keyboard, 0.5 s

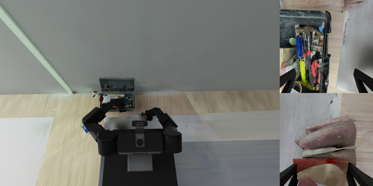R 98 1547 525, -41 91 -2, -6 0 100, 71. L -147 1350 578, 19 96 20, 12 18 -98, 99. Camera 1571, 1 88 48, 100 -2 0

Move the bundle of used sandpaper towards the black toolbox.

R> a1 f3 x6
